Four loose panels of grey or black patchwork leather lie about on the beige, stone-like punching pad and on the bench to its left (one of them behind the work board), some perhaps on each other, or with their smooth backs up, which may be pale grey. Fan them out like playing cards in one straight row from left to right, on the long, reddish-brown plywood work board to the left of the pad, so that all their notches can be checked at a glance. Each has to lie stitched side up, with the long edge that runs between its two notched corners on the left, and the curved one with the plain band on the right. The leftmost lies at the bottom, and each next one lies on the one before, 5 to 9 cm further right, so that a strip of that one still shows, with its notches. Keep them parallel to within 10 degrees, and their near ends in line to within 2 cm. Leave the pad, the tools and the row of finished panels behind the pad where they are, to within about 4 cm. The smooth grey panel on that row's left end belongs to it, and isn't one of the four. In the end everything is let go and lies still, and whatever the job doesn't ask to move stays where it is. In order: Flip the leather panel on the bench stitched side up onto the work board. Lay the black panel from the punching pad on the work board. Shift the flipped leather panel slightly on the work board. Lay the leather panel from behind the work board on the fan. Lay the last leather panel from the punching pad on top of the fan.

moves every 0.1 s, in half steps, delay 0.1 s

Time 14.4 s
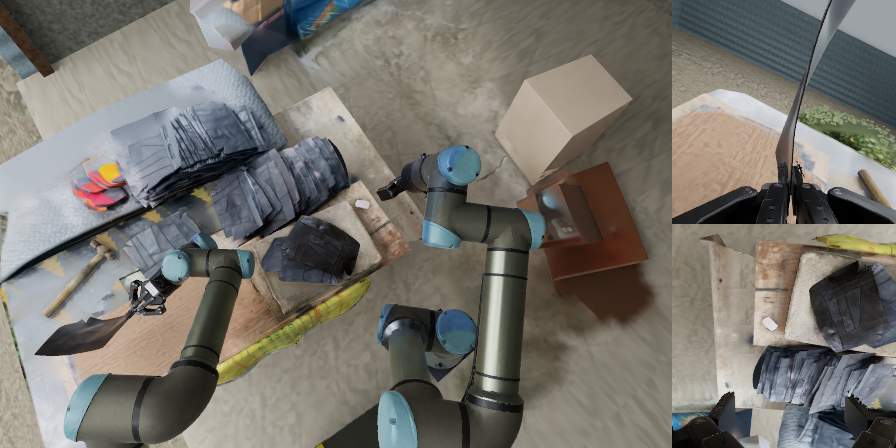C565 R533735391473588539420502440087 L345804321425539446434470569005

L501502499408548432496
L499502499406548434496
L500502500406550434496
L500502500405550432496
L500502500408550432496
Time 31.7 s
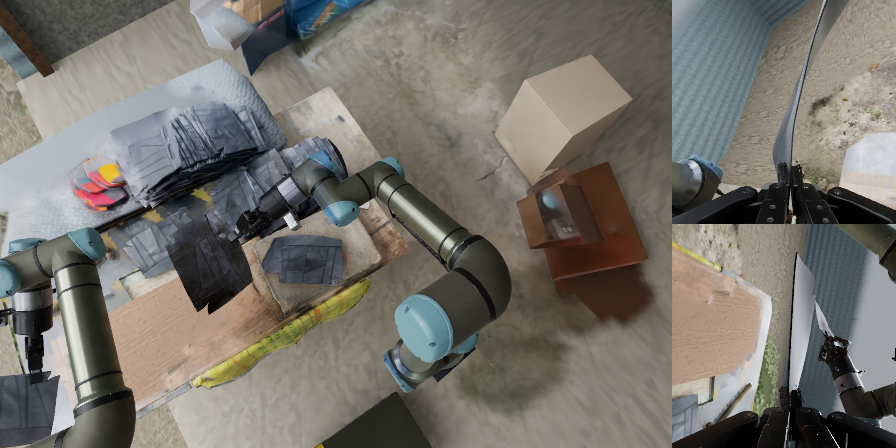C565 R427750359421535450481408467003 L321760273495554416441566546005

R496502502
R483510501500498497497
R462520500503498494497
R439534496505496491497
R419548494505494491497
R400560488505494491497
R383572480507494490497
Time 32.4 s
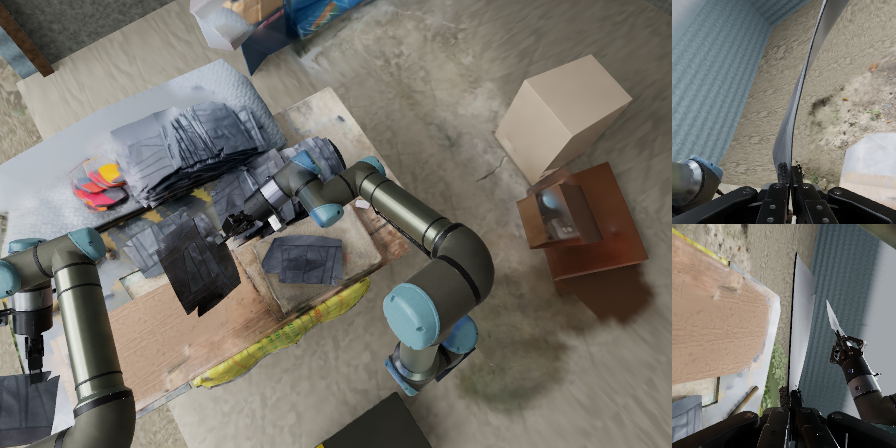C565 R416756358424539449478410464003 L321760273495554416441566546005

R368582466507496490497
R358592454507496490497
R351602438507498493497
R349608422507500495497
R353614406
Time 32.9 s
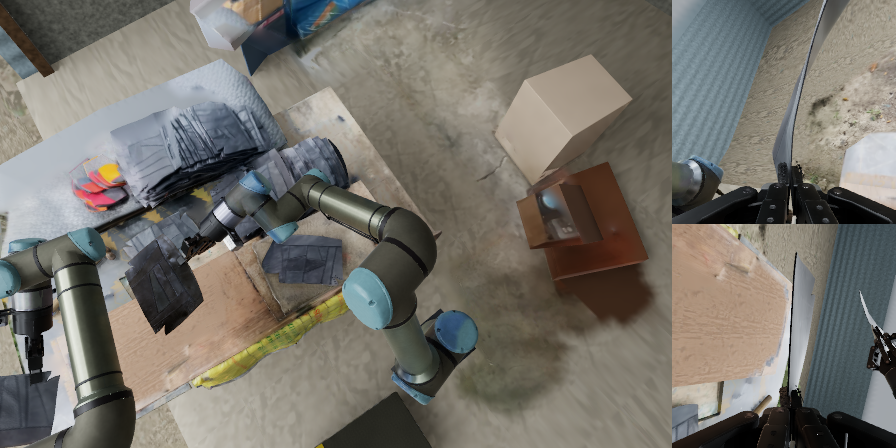C565 R385776349428547449473413458003 L321760273495554416441566546005

R359614393501504501497
R370614381
R385610374499504504497
R403604371497504506497
R423594376496506507497
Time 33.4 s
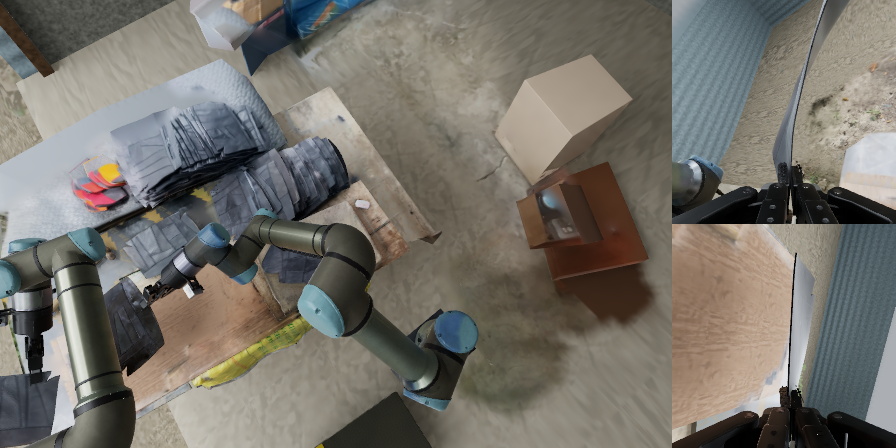C565 R356800324426546451474413458003 L321760273495554416441566546005

R440580388495504506497
R455566404495502506497
R470550426496502504497
R484532453
R495516479
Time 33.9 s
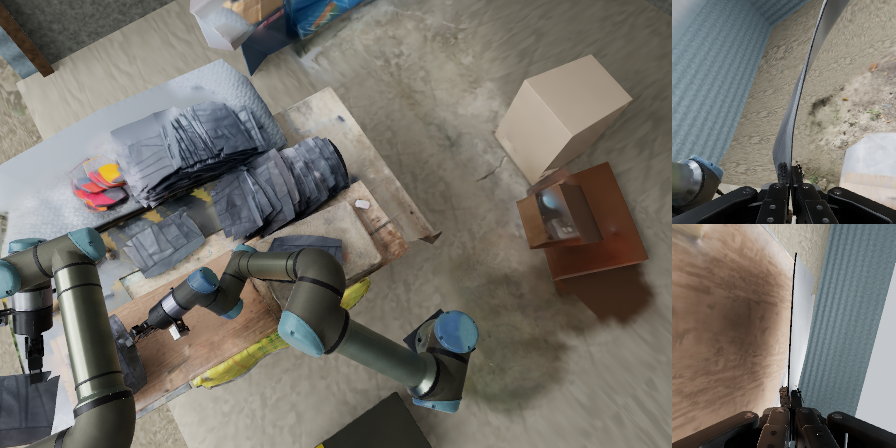C565 R344815302423541452477411461003 L321760273495554416441566546005

R500506494
hold
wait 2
R500508500
R500512500
R500514500
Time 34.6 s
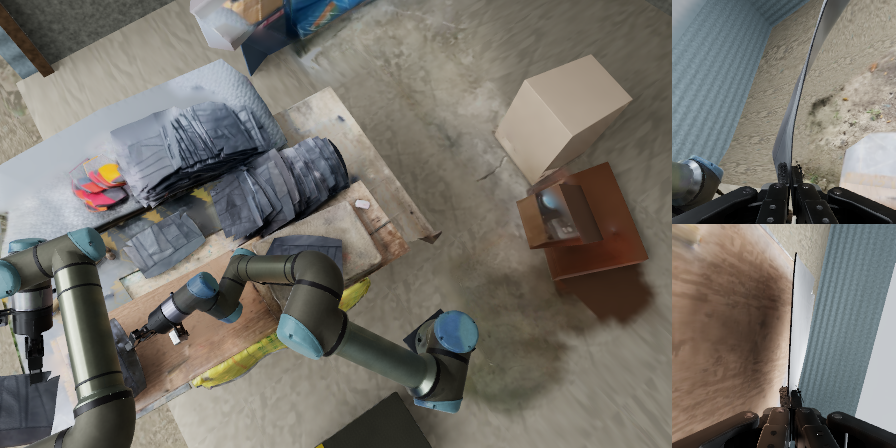C565 R344817301423541452477411462003 L321760273495554416441566546005

R500510500499500501497
R499510501
R500510500
R499508501
R500506500
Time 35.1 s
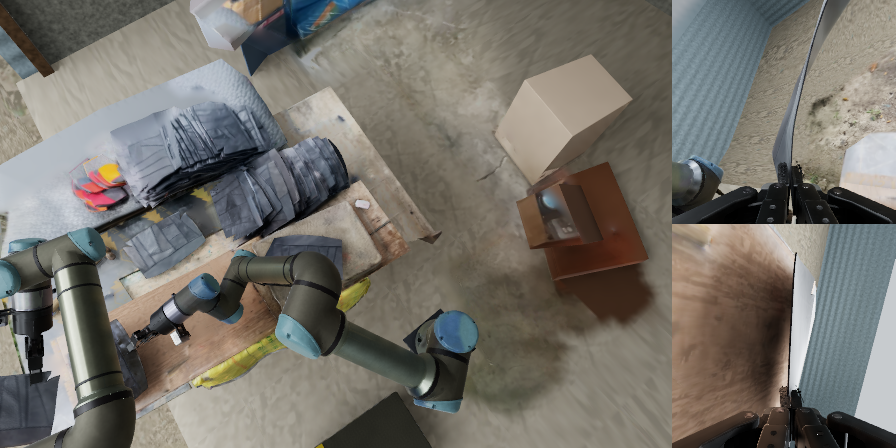C565 R344820301422540452477410462003 L321760273495554416441566546005

R499508501
R499504501
R499506501
R501504501
R501506501
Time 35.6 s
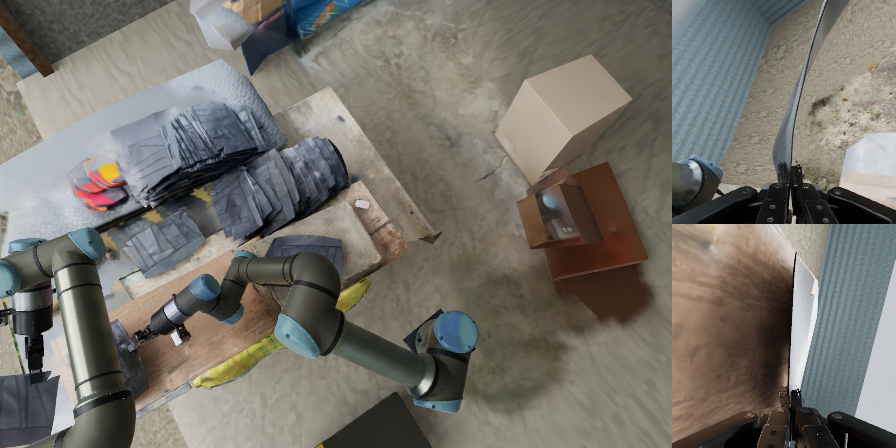C565 R344821301422540452477410462003 L321760273495554416441566546005

R501504501
R500504500
R500504500
R499506501
R499506501
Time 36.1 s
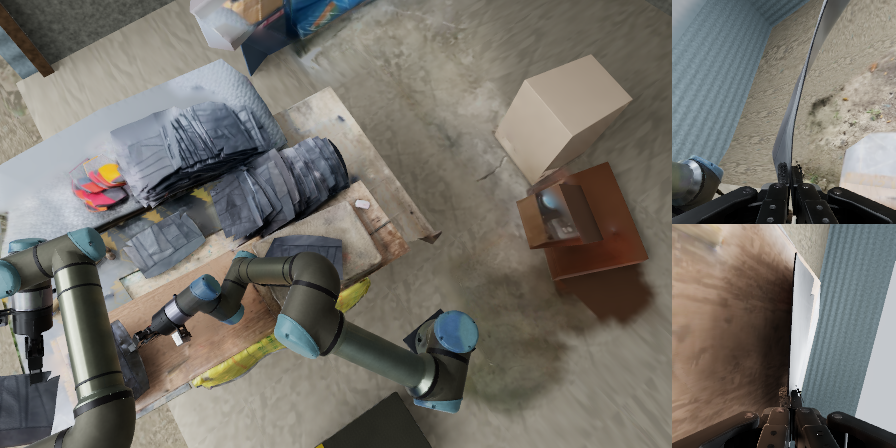C565 R344822301422540452477410462003 L321760273495554416441566546005

R499506501
R500504500
hold
hold
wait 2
R500510500504502493519
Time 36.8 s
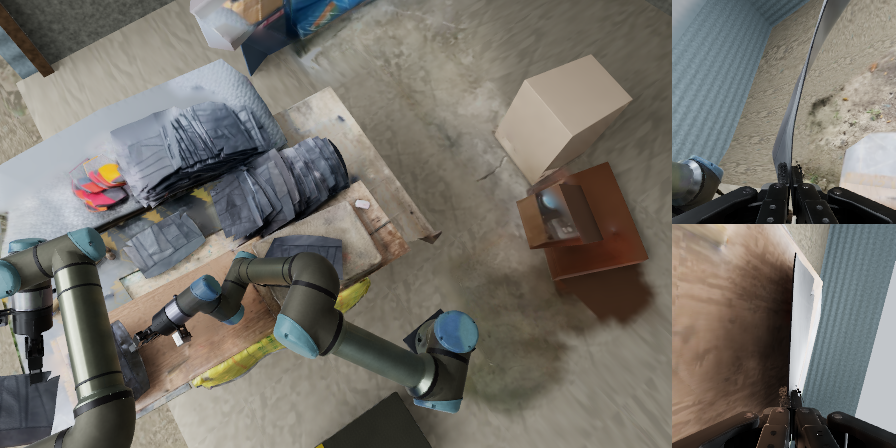C565 R344823301422540452477410462003 L321760273495554416441566546005

R500520497511506485519
R500528500513508480519
R501526501512508481507
R502516504505504488500
R509506505504504493500
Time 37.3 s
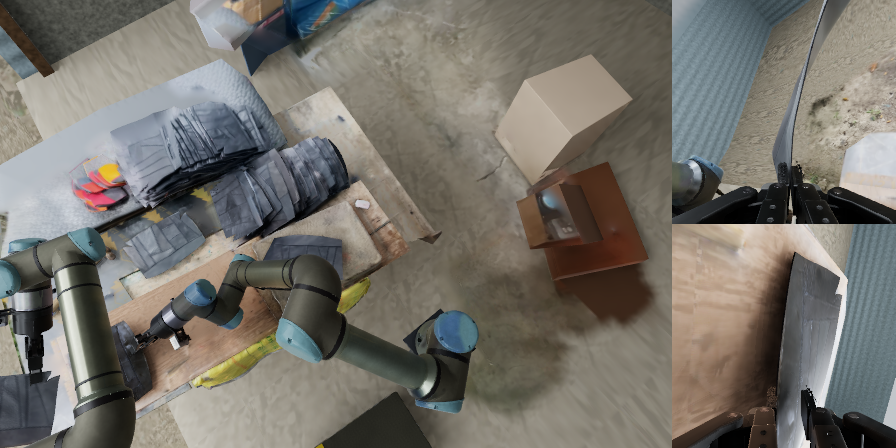C565 R344829301426552458465416458021 L321760273495554416441566546005

R515500508503502494500
R522494515503502494500
R523488516
R516486512
R517480511
